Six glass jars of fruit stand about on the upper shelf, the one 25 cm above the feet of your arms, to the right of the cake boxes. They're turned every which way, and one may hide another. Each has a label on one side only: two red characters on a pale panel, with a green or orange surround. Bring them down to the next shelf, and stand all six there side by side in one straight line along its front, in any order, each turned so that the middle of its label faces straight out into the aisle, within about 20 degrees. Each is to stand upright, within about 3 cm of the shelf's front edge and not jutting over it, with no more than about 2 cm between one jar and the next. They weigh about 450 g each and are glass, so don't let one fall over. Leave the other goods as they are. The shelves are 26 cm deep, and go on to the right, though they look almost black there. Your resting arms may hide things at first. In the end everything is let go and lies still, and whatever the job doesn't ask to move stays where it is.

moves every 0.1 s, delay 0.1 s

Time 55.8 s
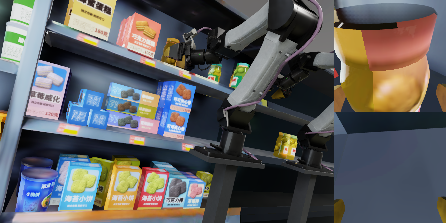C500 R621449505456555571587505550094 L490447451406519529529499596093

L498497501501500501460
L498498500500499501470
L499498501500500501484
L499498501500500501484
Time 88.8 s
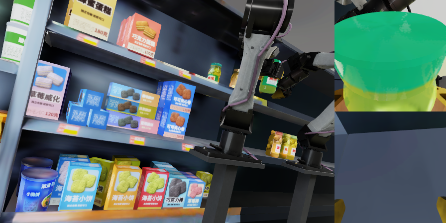C500 R621449505456555571587505550094 L602443459579524556558500418062

L510512518507481495490
L507512524508480494490
L509515525509480493490
L511519524508481492490
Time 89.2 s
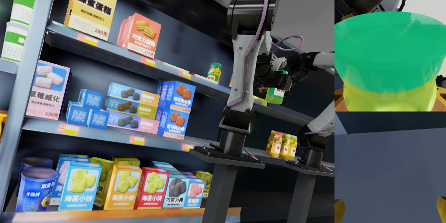C500 R621449505456555571587505550094 L609454458575525561563500422062

L509519527508481492490
L505515528509480491490
L502513529510480491490
L500511529511480490490
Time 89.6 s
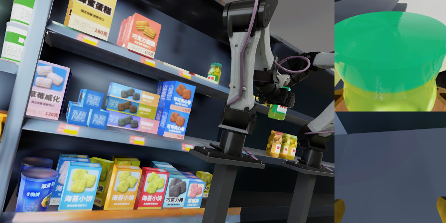C500 R621449505456555571587505550094 L614467459571526565567500426062

L500511529510481489490
L498513530509481490490
L498512530509481490490
L497512530509481491490
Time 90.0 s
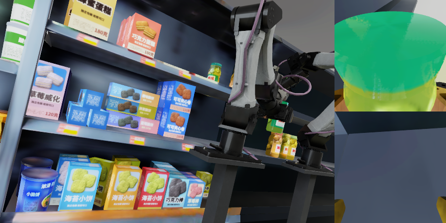C500 R621449505456555571587505550094 L617481464565526571574500432062

L495503525509483491490
L496502528509483491490
L498502532509482492490
L501509537507481493490
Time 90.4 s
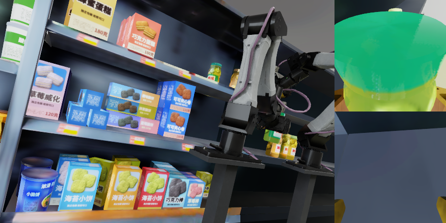C500 R621449505456555571587505550094 L619491469560527576579500438062

L500502533507483493490
L504493538508483492490
L507489543509483492490
L510491546508483493490
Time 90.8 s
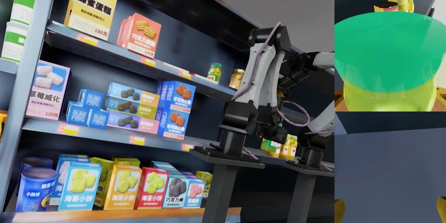C500 R621449505456555571587505550094 L622501475553529579583500444062

L506494549506484494490
L501495549505484496490
L497495545504485497490
L493495543503486497490
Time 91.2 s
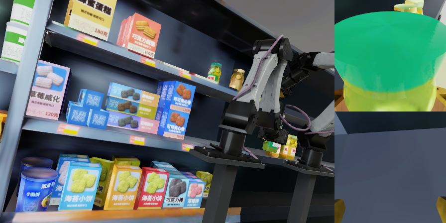C500 R621449505456555571587505550094 L629501487550525583586500448062

L489498538502487498490
L489500534502488498490
L490501527502489499490
L493503522501491499490
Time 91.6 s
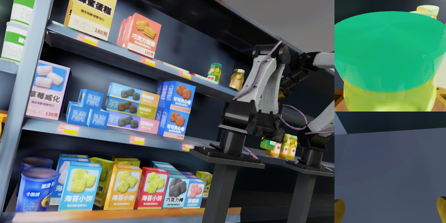C500 R621449505456555571587505550094 L629500497546524585588499453062

L495504518500493499490
L495504518500494499490
L495504517500494499490
L495505517500494499490
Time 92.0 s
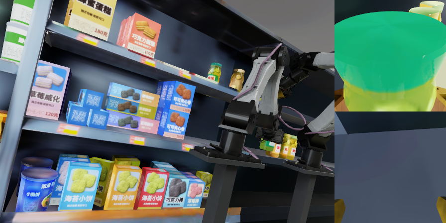C500 R621449505456555571587505550094 L630502499547526584588500452062

L496505516500494500490
L496504516501494500490
L494501515501493499490
L492499514502493499490
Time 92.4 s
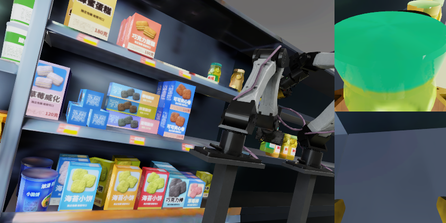C500 R621449505456555571587505550094 L632504500548530583587499450062

L490498513503492498490
L490497513503492498490
L490496513504492498490
L490496513504492498490
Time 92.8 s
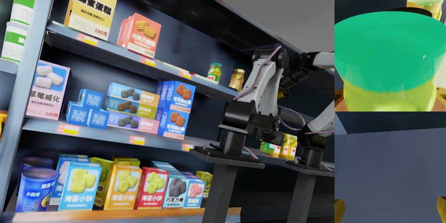C500 R621449505456555571587505550094 L632505500548530582586499450062

L491495512504492498490
L493492510504493498490
L495490507504495497490
L498490505503497497490
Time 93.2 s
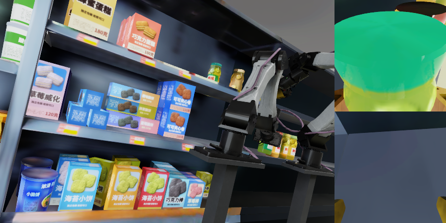C500 R621449505456555571587505550094 L630505503544529585589500454062

L499494502502498498490
hold
hold
L501503498
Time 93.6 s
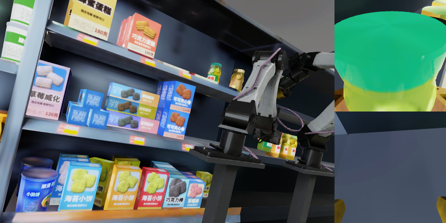C500 R621449505456555571587505550094 L630503504543526587590499456062

L501503498
L501503498
L501502498
L501503498
L501503498
L501502498
L501502499
L501503499
L500502499
L500502499
L500502499
L500508499
L500513498
L500518498
L499518499
L497524496496501503490
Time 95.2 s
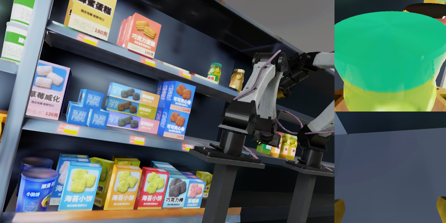C500 R621449505456555571587505550094 L630507504542528586590499456062

L494531492493501506490
L492541488489501509514
L490550485485501512513
L490548485486501511511
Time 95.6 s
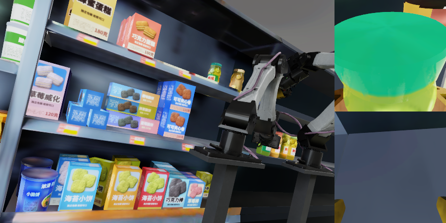C500 R621449505456555571587505550094 L630508504542527586590499456068

L490547486486500511500
L487542478487501510500
L483538470487501510500
L477533462489500510500
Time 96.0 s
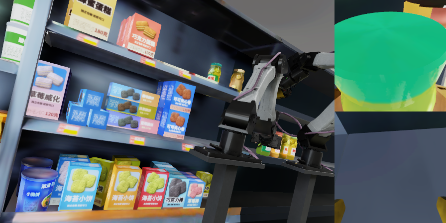C500 R621449505456555571587505550094 L628511502542530586590500456073

L476519461492499508500
L476507458498499507521
L474505456501497508521
L474511460501497510511
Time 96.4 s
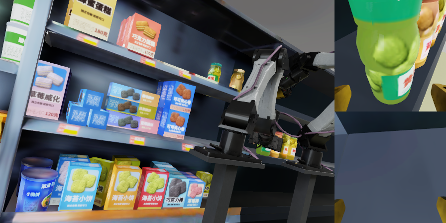C500 R621449505456555571587505550094 L624510492542530586590501456088

L473509462502496512500
L470503464503495513500
L474504472501495512500
L473494475500494511500
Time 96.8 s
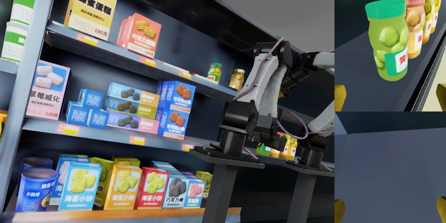C500 R621449505456555571587505550094 L618505481540525588590506458093

L471489477498493511500
L471487463496494512500
L475491454493494512500
L479500448490497515500
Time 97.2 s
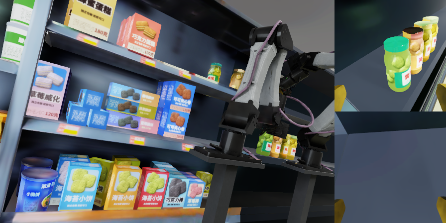C500 R621449505456555571587505550094 L614488474537513592592506462093

L479507448488499517500
L474503459487501517500
L472499469487503517500
L464502483485504516500
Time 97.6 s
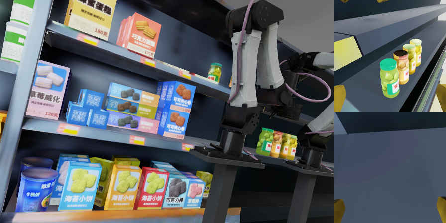C500 R621449505456555571587505550094 L611469460540506591591503459093

L462505493484506516500
L456512504482506514500
L456519507480508513500
L463529507479508512500
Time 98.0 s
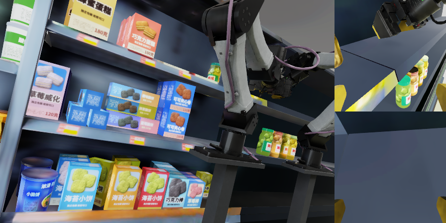C500 R621449505456555571587505550094 L595451460539502592592501461093

L471534505479509510500
L478535503479510508500
L485535501481509507500
L483530502483507505500
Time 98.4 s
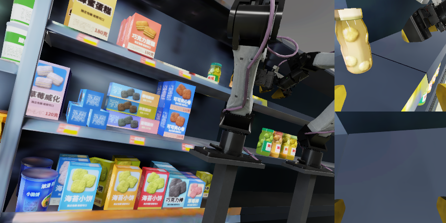C500 R621449505456555571587505550094 L581447465538507592593501462093

L480528504483506504500
L471525508483504503500
L478526505484504502500
L480527504485505501500
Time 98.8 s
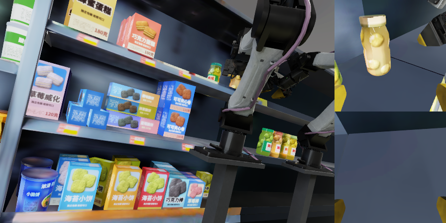C500 R621449505456555571587505550094 L568442469535508593593501464093

L478528504485504501500
L469524507485502500500
L477521505487503500500
L478521505487504499500
